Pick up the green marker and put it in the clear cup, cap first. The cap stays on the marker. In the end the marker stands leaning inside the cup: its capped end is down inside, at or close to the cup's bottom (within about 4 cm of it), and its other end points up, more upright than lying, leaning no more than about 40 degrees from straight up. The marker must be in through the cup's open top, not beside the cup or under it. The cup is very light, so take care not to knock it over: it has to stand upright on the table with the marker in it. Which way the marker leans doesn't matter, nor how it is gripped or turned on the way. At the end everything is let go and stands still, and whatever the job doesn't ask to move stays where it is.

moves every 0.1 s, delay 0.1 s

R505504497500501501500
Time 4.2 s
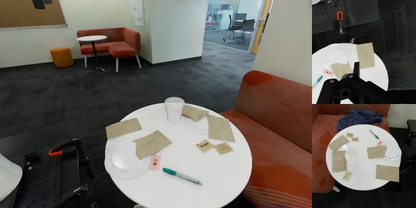C532 R422503373487598512471485595088e346449282

R511508495
R527519487500505503500
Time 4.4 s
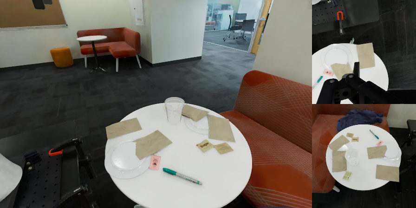C532 R422504373487598512472485595088e346449282

R542529481501507505500
R559542474500509506500
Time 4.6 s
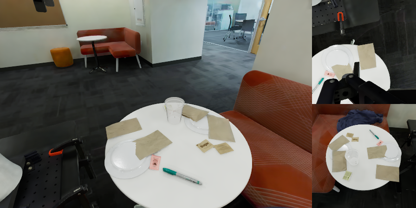C532 R424506372485598512474484595088e347448282

R568552469500510508500
R572558468499511508493
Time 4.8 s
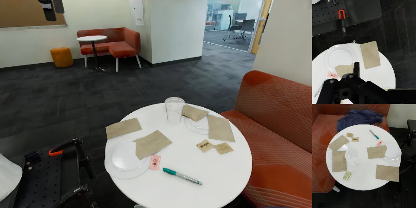C532 R432511368483598514480483596088e349446285

R573560468499511509493
R573561468498511509492
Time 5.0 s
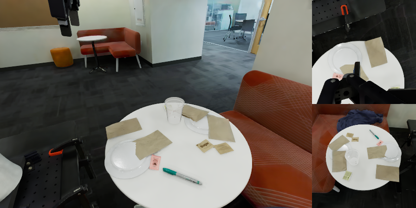C532 R442520363479597516487482597084e355442289

R573561468498510509500
R573561469498510510494
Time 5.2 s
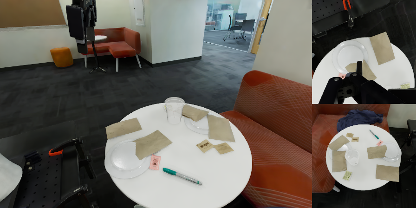C532 R450527359477596517493481598081e360439293

R575560470497510510500
R576560470497510510493
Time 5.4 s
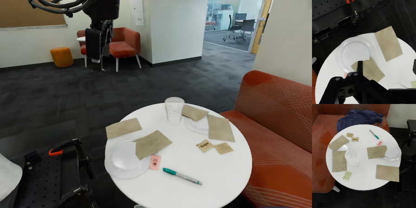C532 R461538353473594519502481598076e373436298

R578561471497510510500
R578563471497510510494
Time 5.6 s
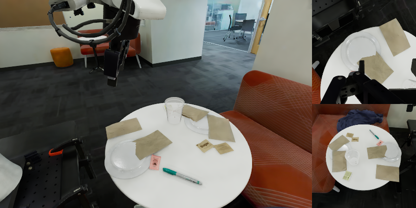C532 R470547348469593520509482598073e386434303

R578564472497510511500
R578566474498510511494
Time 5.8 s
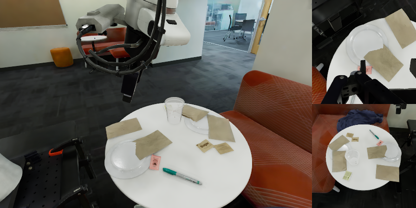C532 R479556342466592519515485598070e400436307

R578567476498511511500
R578568477498511511494
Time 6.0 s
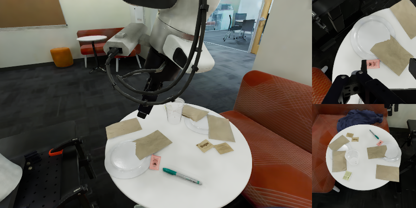C532 R489565337462590520521488597066e414440310

R576569477498511511500
R574569477499510512500
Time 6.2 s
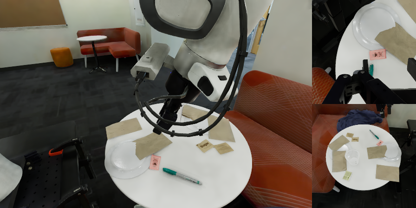C532 R499575333459589520528491596063e428446313

R572569477499510513500
R565565481499510512500
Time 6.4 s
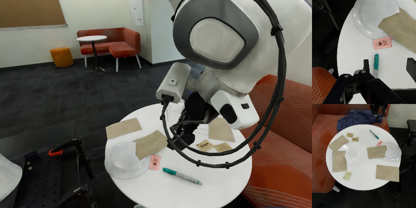C532 R508585329456587521533494594062e440456314

R558560484498509511500
R544547492498508508500
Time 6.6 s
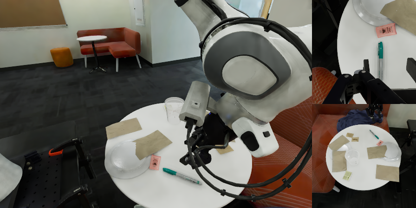C532 R515595324452585523537496593062e450467314

R533533498499506506500
R522516503500504504500
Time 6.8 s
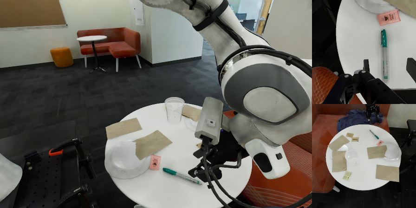C532 R520603322450583523540499592062e457476313

R515503505500503503500
R511496505500503502500
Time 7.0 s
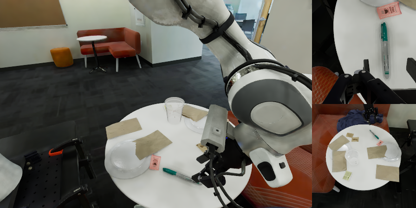C532 R523607322449583523541500591062e459481313

R509493504
R507494503
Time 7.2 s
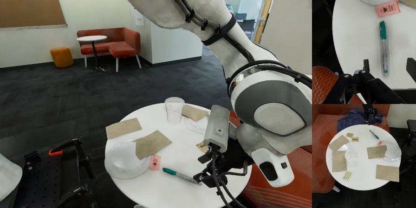C532 R524607322449583523541500591062e460483313

R505495503
R504497502
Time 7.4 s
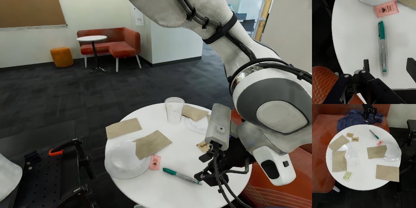C532 R524606323448582523542500591062e460483313

R503499501
hold
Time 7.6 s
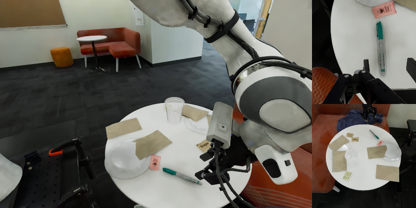C532 R525606323448582524543500590062e460483313

hold
hold
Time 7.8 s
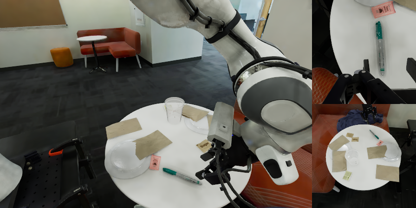C532 R525606323448582525543500590062e461484313

hold
hold
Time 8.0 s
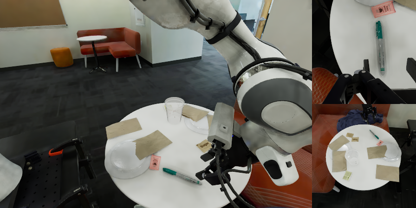C532 R525606323448582525543500590062e461484313

hold
R499506501500499500494
R498513502500499500494
R497527504500499500492
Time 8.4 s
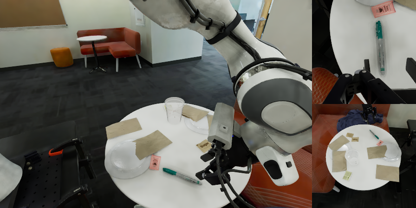C532 R525606323448582525543501590058e461484313

R498538506
R500543506500499498492
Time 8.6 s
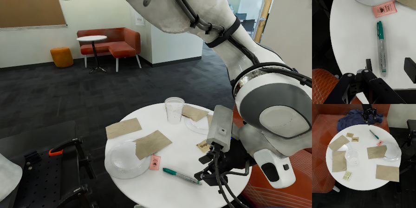C532 R525608323447581525544501590056e461485313

R503545506500499498495
R504538505501499497491
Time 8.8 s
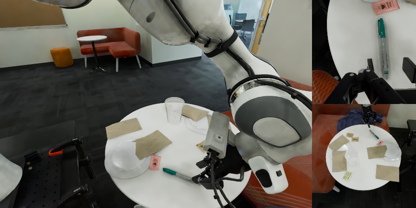C532 R523615324446581525544502590049e463489313

R506531504501498497495
R507522503501498497489
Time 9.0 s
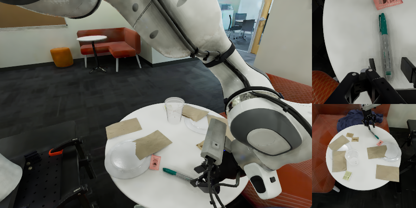C532 R523620324446581524544502590044e464493313

R507516503501498497494
R507510502501498497492
